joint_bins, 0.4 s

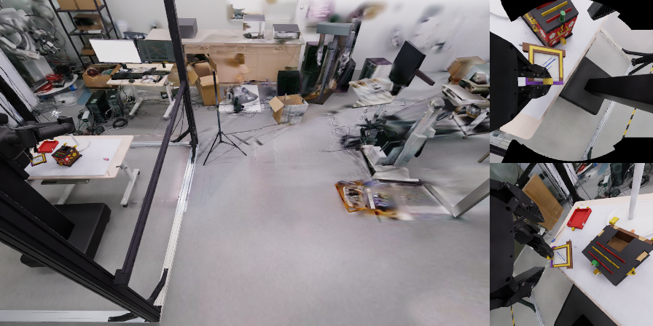R joints -71 -29 88 -139 144 -68 -11, 276 108 256, 15 56 -81, -87 -32 -38, 108. L joints -73 68 -107 -114 -8 -13 -63, 237 206 147, -32 -22 -92, -55 84 -1, 17. Camera -1253 -1711 1713, 67 -1 -74, -2 -100 0

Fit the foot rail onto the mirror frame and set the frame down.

123 128 131 130 120 131 134 255 143 117 122 174 135 102 150 0
